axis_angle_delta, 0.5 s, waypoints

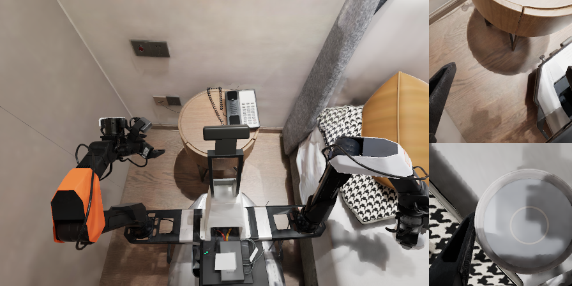R -102 -579 255, -30 -47 -83, -84 54 0, 79. L 245 266 289, 49 -41 -77, -64 -77 0, 101. Camera -133 28 992, 47 0 -88, -3 -100 -2

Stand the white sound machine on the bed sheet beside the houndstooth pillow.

right position: -6.3 -0.7 -4.6; rotation: 0.04 -0.05 -1.00 8.7; gripper: 3.8
left position: 0.0 0.0 0.0; rotation: 0.16 -0.95 -0.28 0.1; gripper: 10.1
